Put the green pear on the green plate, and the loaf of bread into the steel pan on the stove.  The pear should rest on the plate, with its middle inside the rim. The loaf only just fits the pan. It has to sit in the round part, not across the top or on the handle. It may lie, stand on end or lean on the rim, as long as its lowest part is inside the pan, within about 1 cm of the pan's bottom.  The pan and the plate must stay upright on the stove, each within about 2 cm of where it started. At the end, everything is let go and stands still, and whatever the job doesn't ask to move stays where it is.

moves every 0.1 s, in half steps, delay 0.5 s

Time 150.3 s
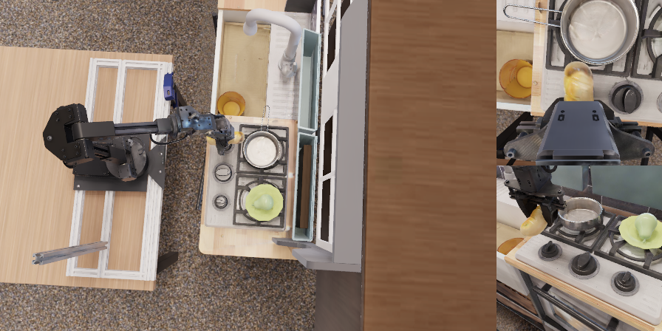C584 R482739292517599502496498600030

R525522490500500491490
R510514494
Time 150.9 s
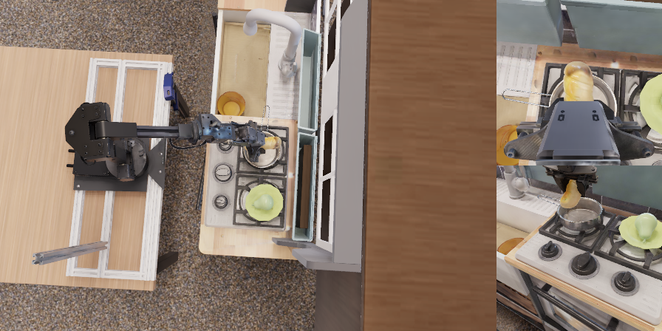C584 R506736288549587503495499600030

R502496496
hold
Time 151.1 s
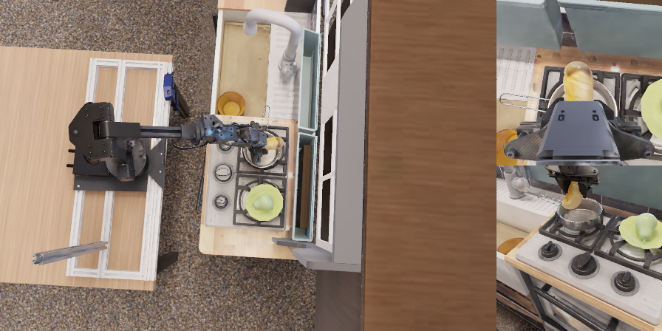C584 R507737288549587503495499600030

R503498499
hold
hold
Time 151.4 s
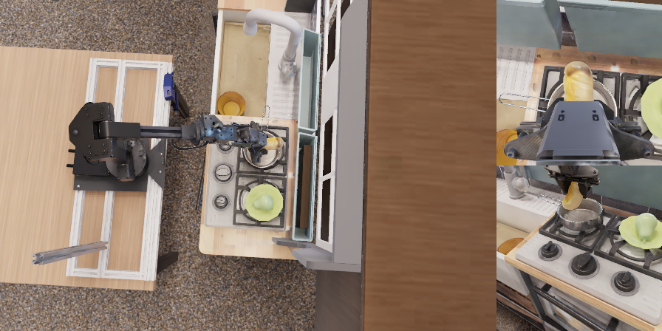C584 R507737288549587503495499600030

hold
hold
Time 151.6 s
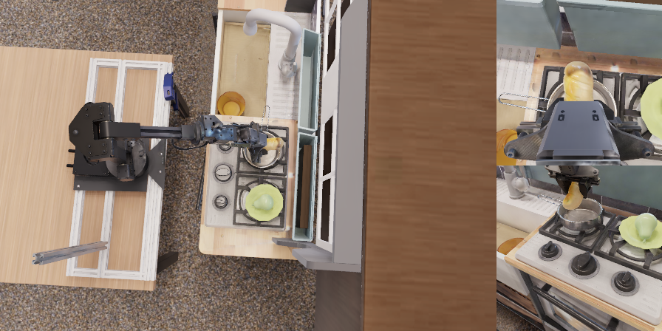C584 R507737288549587503495499600030

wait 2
R499514497
R500530496
R498546495497500501490
R495550496
R495544497
R496534498497500501490
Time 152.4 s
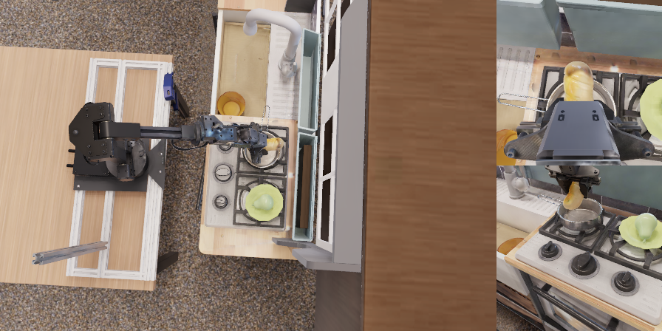C584 R508737288550586503495499600030

R497526496
R496520498
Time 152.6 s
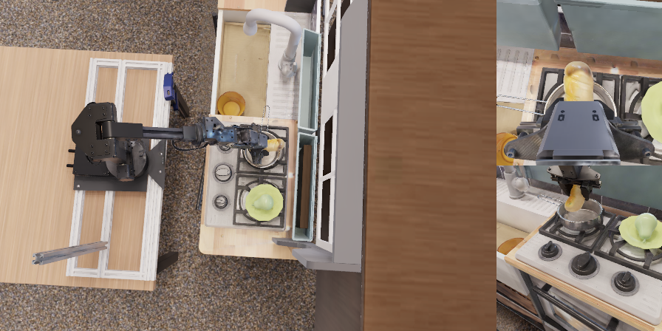C584 R508740287551586503495499600030

R498510499
R498504499
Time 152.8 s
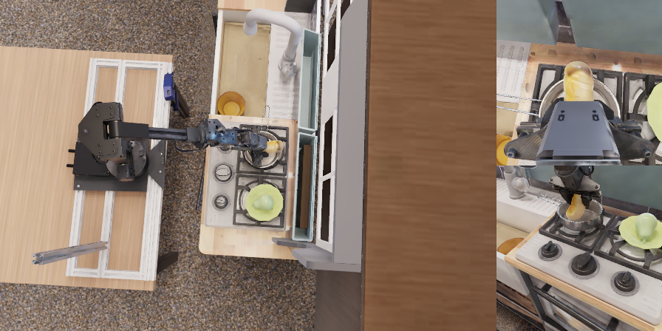C584 R508745287551586503494500600030

R496504500
R496506500
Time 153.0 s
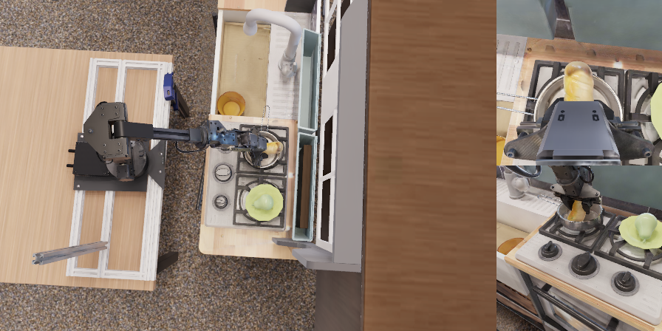C584 R508747287551586503494501600030

R498504499
R496504498
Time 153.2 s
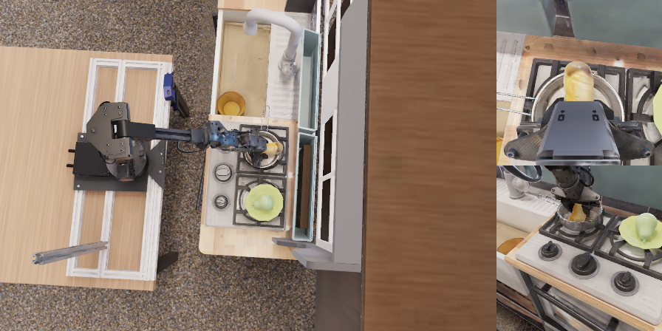C584 R508749287551586502494501600030

R496504500
R498504499
R498504499
R496504500
R498504499
R496504498
R496504498
R496506498
R497504501
R496504498
R496504498500502500520
R497504501500502500520
R496504500499502502517
hold
R497504501
R497504501
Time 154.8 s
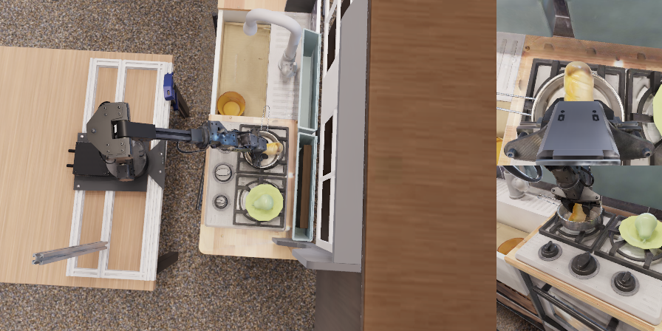C584 R508749287552586502494501600031

R497504501
R491486500
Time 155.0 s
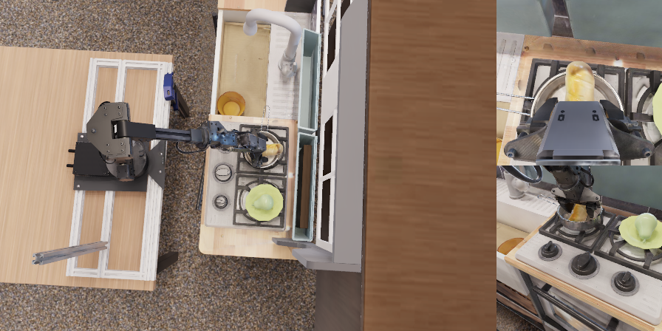C584 R508749286552585502495501600047

R484472501
R472440502
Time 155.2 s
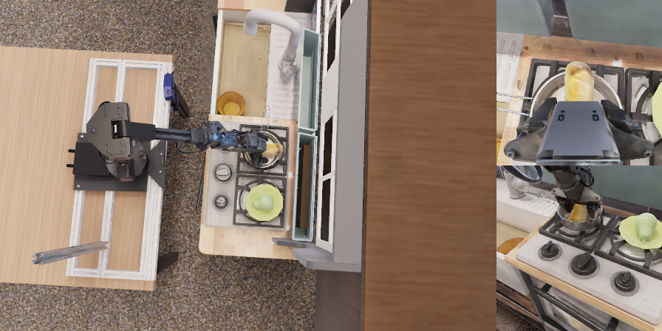C584 R508749286552585502495501600049

R463408502
R466404502
R471416501
R480440504
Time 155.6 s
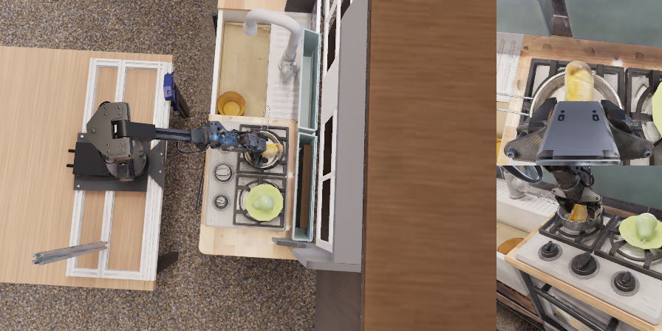C584 R508748286551586501495501600049

R488458506
R494478504
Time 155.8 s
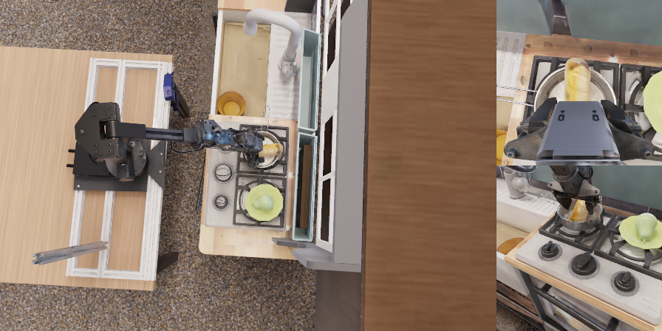C584 R505745286550587501495501600049

R497490501
R498494504
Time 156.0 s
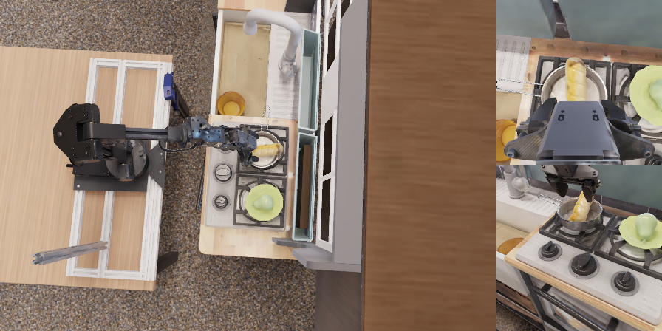C584 R500734285550587500496502600049

R498494504
R499496502
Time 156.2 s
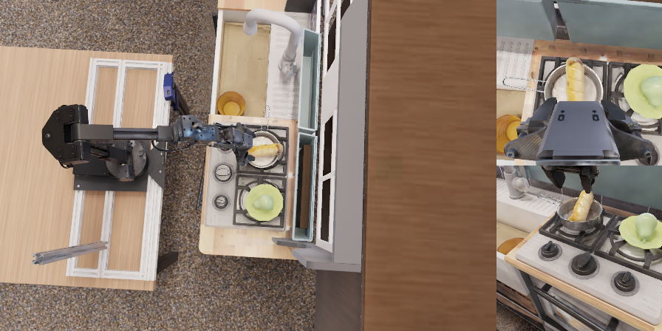C584 R499729285550586500497502600049

R499496502
R498496504
